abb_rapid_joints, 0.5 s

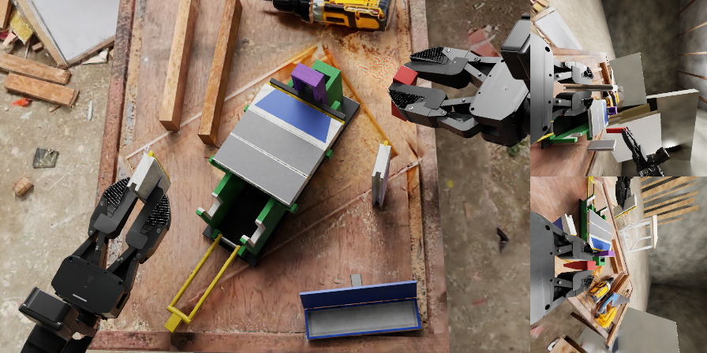R joints -13 -77 46 -114 -59 -2 1, 469 -218 164, 70 57 -42, 63 -77 0, 22. L joints -37 66 -88 -99 37 -36 16, 443 142 154, 75 -65 -11, -66 -73 -19, 15. Camera 141 -52 849, 36 5 -93, -29 -94 -17
T_ROB_R: MoveAbsJ [-13.2,-77.1,46.0,-114.4,-59.5,-2.2,1.1], vmax, fine, tool0;
T_ROB_R: g_MoveTo 21.8;
T_ROB_L: MoveAbsJ [-36.7,65.9,-88.3,-99.1,37.1,-35.8,15.6], vmax, fine, tool0;
T_ROB_L: g_MoveTo 15.0;

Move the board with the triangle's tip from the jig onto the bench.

T_ROB_R: g_MoveTo 5.7;
T_ROB_L: MoveAbsJ [-35.9,66.4,-88.5,-98.8,48.6,-38.4,8.6], vmax, fine, tool0;
T_ROB_L: g_MoveTo 0.0;
